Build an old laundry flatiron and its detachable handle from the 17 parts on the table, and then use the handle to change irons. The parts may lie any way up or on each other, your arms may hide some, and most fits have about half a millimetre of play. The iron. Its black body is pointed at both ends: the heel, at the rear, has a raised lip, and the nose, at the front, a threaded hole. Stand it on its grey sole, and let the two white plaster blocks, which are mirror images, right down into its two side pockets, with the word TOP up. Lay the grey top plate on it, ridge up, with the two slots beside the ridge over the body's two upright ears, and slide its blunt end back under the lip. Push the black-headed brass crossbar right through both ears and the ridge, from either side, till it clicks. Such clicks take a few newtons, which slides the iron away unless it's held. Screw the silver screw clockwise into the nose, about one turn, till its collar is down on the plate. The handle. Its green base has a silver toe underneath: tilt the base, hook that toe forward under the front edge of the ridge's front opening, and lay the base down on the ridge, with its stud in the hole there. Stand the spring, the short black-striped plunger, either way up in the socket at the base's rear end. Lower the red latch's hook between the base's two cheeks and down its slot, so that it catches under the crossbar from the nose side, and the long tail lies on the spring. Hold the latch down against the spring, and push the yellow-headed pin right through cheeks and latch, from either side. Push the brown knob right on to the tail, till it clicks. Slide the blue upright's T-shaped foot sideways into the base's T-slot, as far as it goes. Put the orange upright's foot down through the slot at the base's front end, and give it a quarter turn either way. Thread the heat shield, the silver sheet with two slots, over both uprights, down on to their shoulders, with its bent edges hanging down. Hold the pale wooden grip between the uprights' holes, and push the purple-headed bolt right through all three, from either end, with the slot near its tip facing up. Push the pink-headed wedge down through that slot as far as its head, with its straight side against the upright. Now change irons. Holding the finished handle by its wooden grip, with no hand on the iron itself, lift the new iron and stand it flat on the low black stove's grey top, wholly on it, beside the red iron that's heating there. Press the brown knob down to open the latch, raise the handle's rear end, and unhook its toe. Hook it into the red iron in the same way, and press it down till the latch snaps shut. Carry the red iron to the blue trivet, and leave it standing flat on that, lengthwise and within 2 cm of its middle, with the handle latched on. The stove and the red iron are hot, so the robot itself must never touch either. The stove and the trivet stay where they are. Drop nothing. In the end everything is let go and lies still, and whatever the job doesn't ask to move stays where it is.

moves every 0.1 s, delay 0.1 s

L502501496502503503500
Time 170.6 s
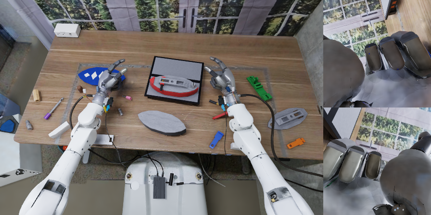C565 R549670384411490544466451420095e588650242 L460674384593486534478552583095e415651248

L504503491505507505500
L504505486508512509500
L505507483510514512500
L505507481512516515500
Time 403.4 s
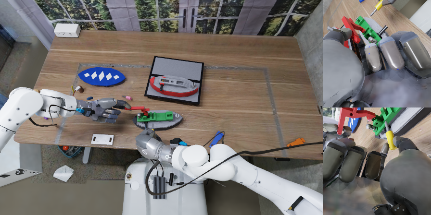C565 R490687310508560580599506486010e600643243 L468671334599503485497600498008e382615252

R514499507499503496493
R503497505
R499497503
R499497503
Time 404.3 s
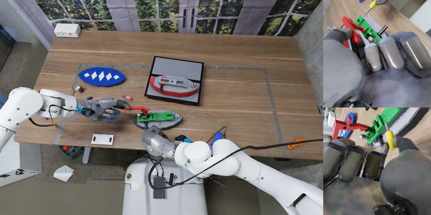C565 R496687312514561578598500483010e601641244 L468671334599503485496600498008e381615252

hold
hold
L499501500500499502495
L499501500500498504495
L500505499
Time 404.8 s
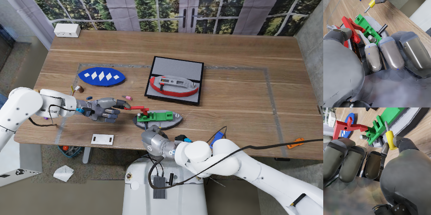C565 R496687313514561578598500483010e601641245 L467671334599505486495600498008e381615252

L500509499
L501511499499500499495
L500513498499500498495
L498514498499500497495e499500498
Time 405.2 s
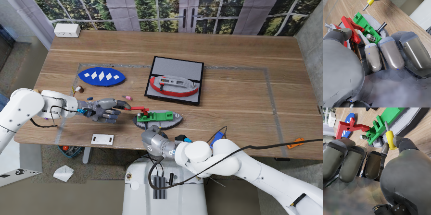C565 R496687313514561578598500483010e601641245 L467673335599505487495600499008e382615251

L497516498499500497495e499500498
L496516498499499498495
L497513499500499497495
L498513499500500496495
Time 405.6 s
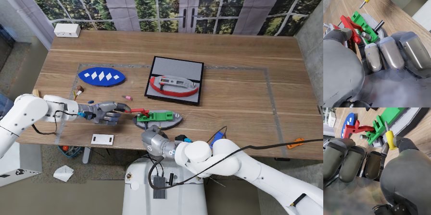C565 R496687313514561578598500483010e601641245 L467678334599500486500600499008e382616251

L499513499499499495495
L501513499499499495495
L501513499500500495495
L502513500500500495495
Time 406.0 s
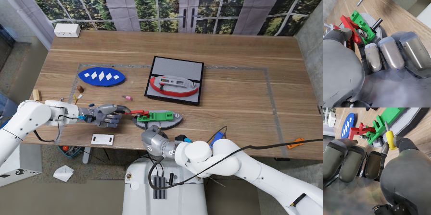C565 R496687313514561578598500483010e601641245 L466682334599493486507600499008e383619250

L502513499499499496495
L503511499499499497495
L503508499
L504506500
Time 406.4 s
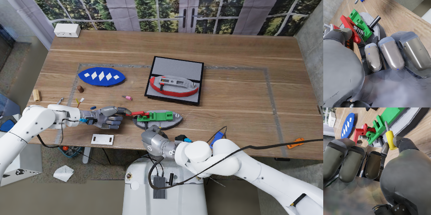C565 R496687313514561578598500483010e601641245 L466686334598488487512599499008e384622250

L504506500
L504505500
L504505500
L503506499
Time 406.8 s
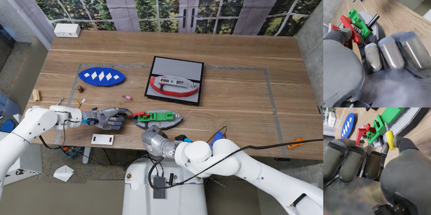C565 R496687313514561578598500483010e601641245 L467688334598488487512599499008e385623250

L502506499
L503505499499500505495
L503505499499500508495
L502500500500500509495
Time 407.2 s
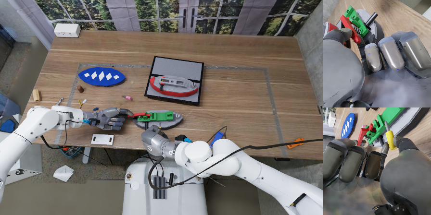C565 R496687313514561578598500483010e601641245 L468690334599491487508600498008e385623250

L502497500500500510495
L502495499500501509495
L501494499500501508495
L500497499499500505495
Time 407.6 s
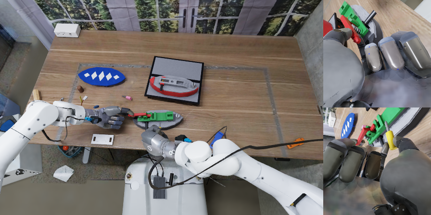C565 R496687313514561578598500483010e601641245 L468688334599504487496600498008e384621251

hold
hold
hold
hold
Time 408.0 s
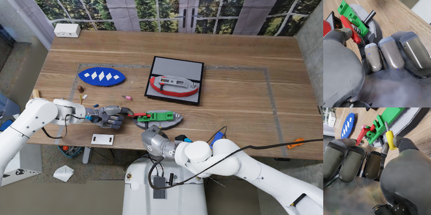C565 R496687313514561578598500483010e601641245 L468688334599506487493600498008e384621252

R491502501500498503493
R482503503500495505493
R478506503500494506493
R475507503500493507493
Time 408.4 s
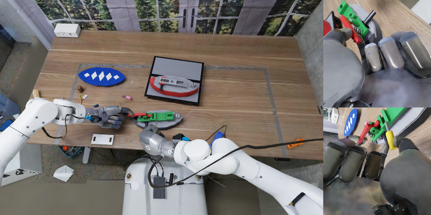C565 R491687314507560579599505487010e600642245 L468688334599507487493600498008e384620252

R478508503500495505493
R482507504500496504493
R485505504499497502493
R489506506
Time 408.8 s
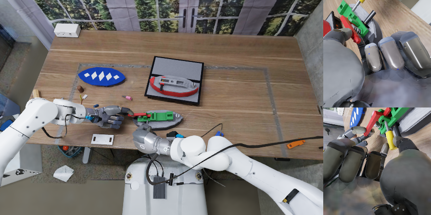C565 R483689315497560580599513494010e598643247 L468688334599507487493600498008e384620252

R493504504
R498503501
R500502499
R500502499
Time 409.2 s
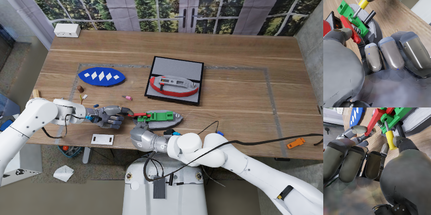C565 R480690317496561579599513495010e595644249 L468688334599507487493600498008e384620252

R500502499
R500502499
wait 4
R500500501 L501501500
R501500502 L502501500
R501500502501500500493 L502501500
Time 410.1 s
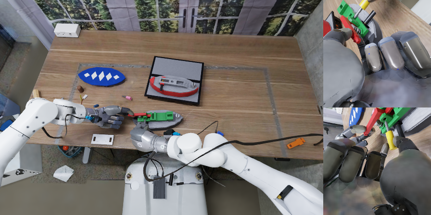C565 R480690317497561579599512495010e595644249 L468688334599507487493600498008e384621252

R501500503
R501501503
R501501504
R500500505
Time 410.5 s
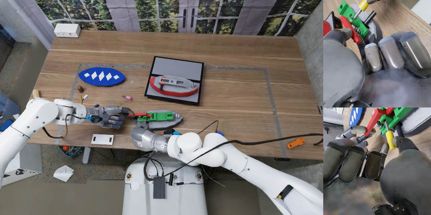C565 R481690318497560580599512495010e595644249 L469688334599507487493600498008e384621252

R500499506
R500499506
R500500506
R500500508
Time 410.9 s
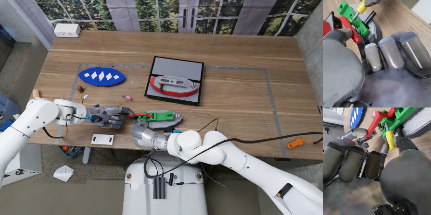C565 R481690320496560580599512495010e595644250 L469688334599507487493600498008e384621252

R501499509
R501499510
R501498513
R501498513
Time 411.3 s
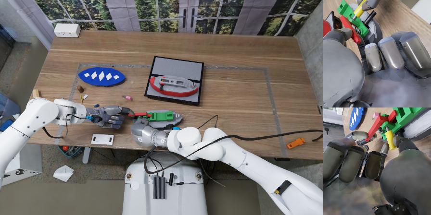C565 R480691322496561580599512495010e594644252 L469688334599507487493600498008e384621252

R501498513
R501498509
R501498507 L501501498
R502498506 L501501498
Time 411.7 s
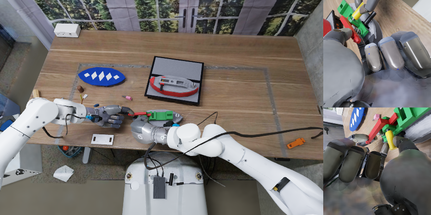C565 R480691324496561579599512496010e593643253 L468688335599507487493600498008e384621252

R502498506 L502501497
R502498506 L502501497
R502498506 L502501497
R502498505 L502501497
R502498505 L502501497
R502498507 L502501497
R503497508 L502501497
R503497509 L502501497
R503497510 L502501497
R503497510 L502501497
R503497509 L502501496
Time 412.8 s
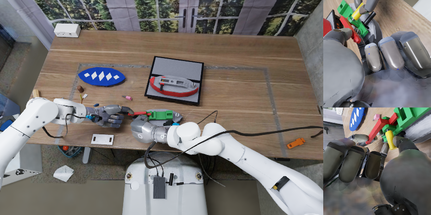C565 R480691325495561579599512496010e593643254 L468688335599507488493600498008e385621252

R503497508 L502501496
R503497508 L502501496
R504497508 L502501496
R504497508 L502501496
R503497508 L502501496
R503497508 L502501496
R504496509 L502501496
R504496510 L502501496
R504496512 L502501496
R504496512 L502501496
R504496511 L502501496
R504496510 L502501496
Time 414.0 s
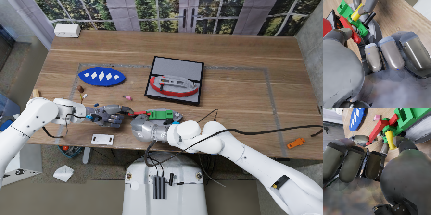C565 R480691326495561579599512497010e593643255 L468688335599507488492600499008e385621252

R504496510 L502501495
R504496510 L502501495
R504496510 L502501495
R504496510 L502501495
R504496510 L502501496
R504496510 L502501495
R504496511 L502501495
R504495512 L502501495
R505495512 L502501495
R505495513 L502501495
R505495513502502501493 L502501495
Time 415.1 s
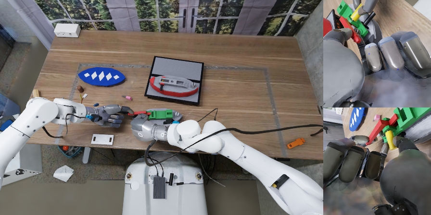C565 R480691326495562579599512497010e593643255 L468688336599507488492600499008e385621252

R505495513502502500493 L502501495
R505495512502503500493 L503501495
R505495512502503500493 L503501495
R505495512502503500493 L503501494
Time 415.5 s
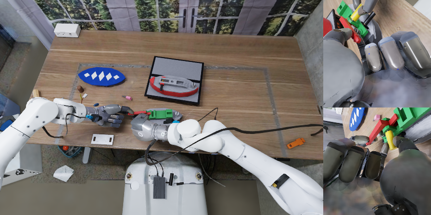C565 R480690326495562578599513497010e593643255 L468688336599507488492600499008e385621252

R505495512502502500493 L502501494
R505495512502502500493 L502501494
R505495512503502500493 L503501494
R505495512503503500493 L503501494
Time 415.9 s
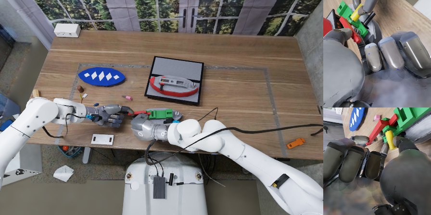C565 R480690326494562578599513497010e593643255 L468688336599508488492600499008e385621252

R505495511502503500493 L502501494
R504495511502503500493 L502501494
R504495511502502500493 L503501494
R505495511502502500493 L503501494
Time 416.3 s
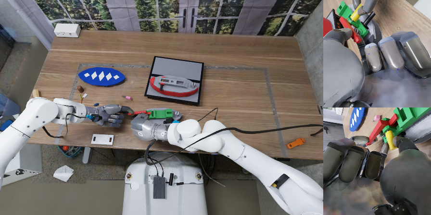C565 R480690326495562578599513497010e593643255 L468688336599508488492600499008e385621252

R505495511502502500493 L502501494
R505495512502502500493 L502501494
R505495513502502500493 L503501494
R506495514502502500493 L503501494
R506495515502502500493 L503501494
R506494515503503500493 L503501494
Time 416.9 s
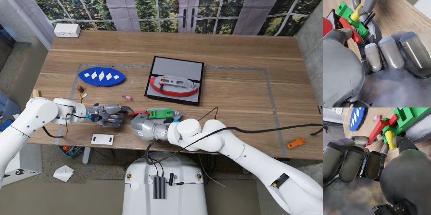C565 R480690327494562578599513497010e593643256 L468688336599508488492600499008e385621252

R506495514503503500493 L503501493
R506495514503503500493 L503501493
R506495514503503500493 L503501493
R506495513502503500493 L503501493
R506495513502503500493 L503501493
R506495513503503500493 L503501493
R506495513503503500493 L503501493
R506495512502502500493 L503501493
R505495511 L502502493499500499495
R505496509 L502502492
R504496508502501500493 L501502492499500500495
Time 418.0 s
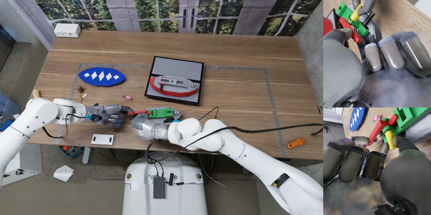C565 R480690327494562578599513497010e593643256 L468688336599507489492600500008e384621252

R504496507 L502502492
R503497506501501500493 L502502493
R503497505 L501502494
R502497504501500500493 L501502494
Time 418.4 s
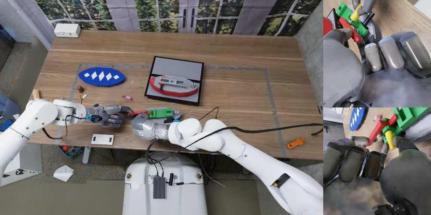C565 R480690327494562578599513498010e593642256 L468688336599508489492600500008e384621251

R502498503 L501502493
R502498502500500500493 L501502494
R501498502 L501502494
R501498503 L501502494
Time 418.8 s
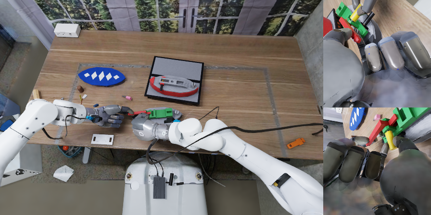C565 R480690326493562578599513498010e593642256 L468688335599508489492600500008e384621251

R501498503 L501502495
R501498503 L501502495
R501498503 L501502495
R501498503 L501502495
R501498503 L501502495
R501498503 L501501495
R500497503 L501501496
R500496504 L501501497
R500497504 L501501498
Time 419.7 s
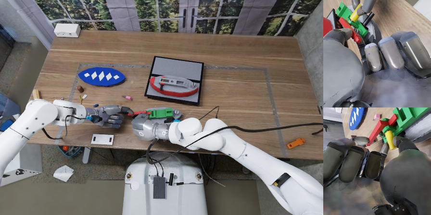C565 R480690326493563578599513498010e593642256 L468688335599508489492600500008e384621251

R501498504 L501501498
R502499504 L501501498
R502500504 L501501498
R501500503 L501501498
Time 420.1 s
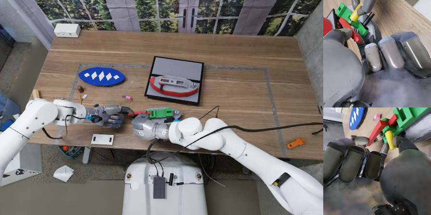C565 R480690326493563578599513499010e593642256 L468688335599508489492600499008e384621251

R501500502 L501501498
R500499502 L501501498
R499499502 L501501498
R499498503 L501501498
R498497503 L500501497
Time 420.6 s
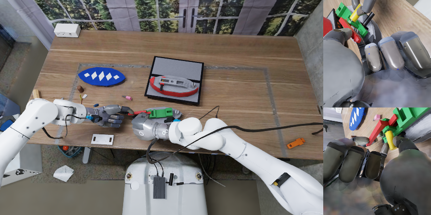C565 R480690327493562578599513498010e593642256 L468688336599508489492600499008e384621251

R499497504 L501501497
R500497505 L501501497
R500498504 L501501497
R500499504 L501501497
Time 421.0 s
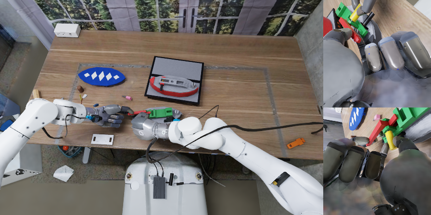C565 R480690327493563578599512499010e593642256 L468688336599508489492600499008e384621251

R500499503 L501501497
R501498503 L501501497
R501498503 L501501497
R500499503 L501501497
R500499503 L501501497
R501498503 L501501497
R501498503 L501501497
R500499503 L501501497
R501499503501499501493 L501501497
R501498503 L501501497
R501498502501499500493 L502500496
R501499502501498500493 L501501497
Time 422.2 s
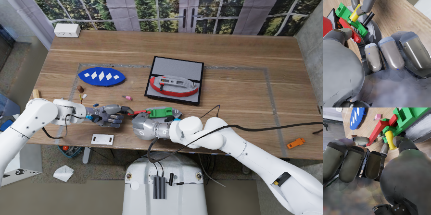C565 R480690327492562578599513500010e594642256 L468688336599508489492600499008e384621252

R501499502 L501501497
R501499502501498500493 L501501497
R501499501 L501501497
R501499501500498500493
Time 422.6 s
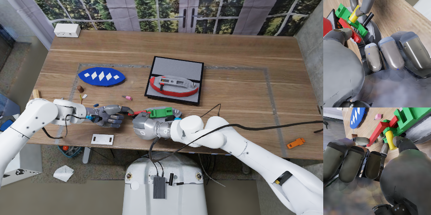C565 R481690327490562578599513502010e594641257 L468688335599507489492600499008e384621252

hold
R500499502500498500493
R500499502
R501499502
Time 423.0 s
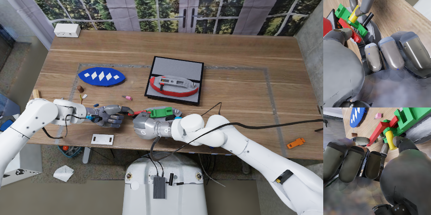C565 R481690328489562578599513504010e595640258 L468688335599508489492600499008e384621252

R501499502501498500493
R501499502
R500499502
R500499503500499500493
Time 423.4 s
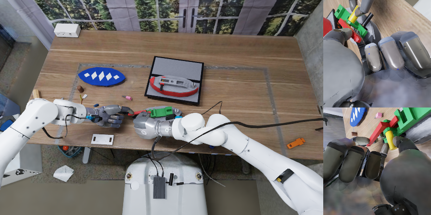C565 R481690328488562578599513506010e595640258 L468688335599508489492600499008e384621252

R500499503
R500499502
hold
hold
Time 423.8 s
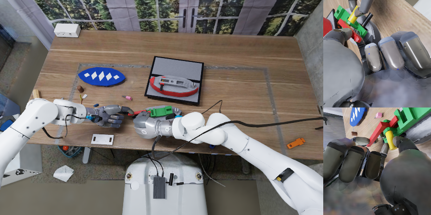C565 R481690328487562577599513506010e595639259 L468688335599508489492600499008e384621251

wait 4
R500499501500499500521 L500500498500500500519
R500499501500499500521 L500500498500500500519
R500500501500500500513 L500500499500500500512
R499504494 L499499504
R499504494 L499498504
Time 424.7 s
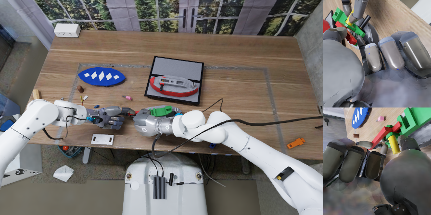C565 R481689330487561578599513506025e595639259 L469689334599507488492600498022e384621251

R500504495 L499498504
R499503496 L499499503
R500502497 L499499502
hold
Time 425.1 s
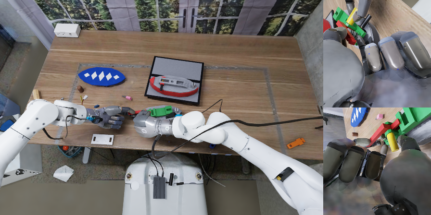C565 R481690329487562578599513506025e595639259 L469688334599507488492600499022e384621251

hold
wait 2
R501493494 L490499503
R503486487 L481498505
R507483489495504506500 L469495503503503503500
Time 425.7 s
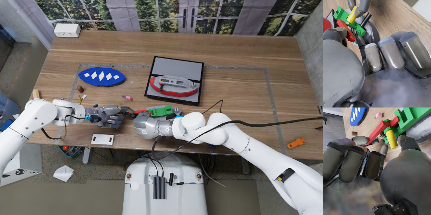C565 R482688327487562577599513506025e596639258 L466688335599508488492600499022e383619251

R511484493490508511500 L463493499505506505500
R516491504486512514500 L458491492510510510508
R517496510484514516500 L458490484514514514508
R519500515483515516507 L460492486514516517500
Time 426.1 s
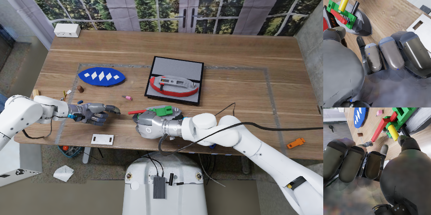C565 R485683324484572567595529492025e600639252 L450685334596521479481597512027e379611248

R519502514483515516507 L461496492512515518500
R519502514483515516506 L463498501510515519500e497488495
R519503513482515516500 L463499508509515521500e499496500
R519502513482515516500 L467499515509513520500
